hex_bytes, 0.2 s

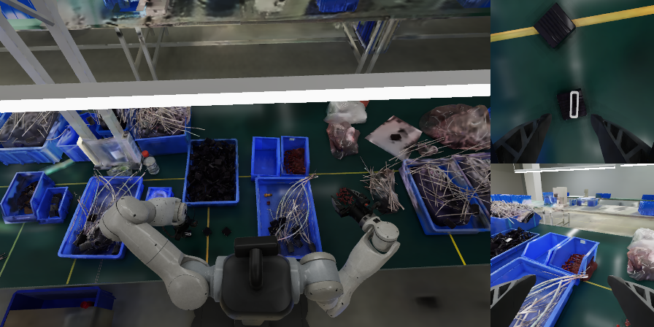R 415 1046 534, -41 28 87, 90 -1 43, 82. L -310 1273 456, 0 100 -1, -12 -1 -99, 46. Camera 1321, -1 83 56, 100 1 0

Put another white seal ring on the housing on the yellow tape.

80080080080080080000068A72C69B80C80F7426FD
